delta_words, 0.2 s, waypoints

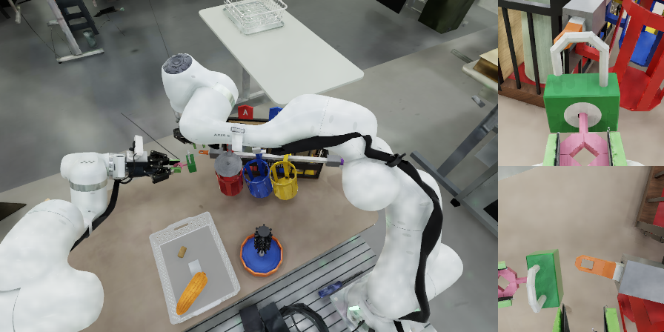R -167 694 608, -3 98 17, 98 -1 19, 22. L -258 796 591, 92 31 25, 29 -6 -96, 32. Camera 943, 0 80 60, 100 0 0

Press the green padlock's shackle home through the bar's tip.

R right 0 tipaway 0 L right 3 down 2 away 5 tipaway 1 cw 1 close 32
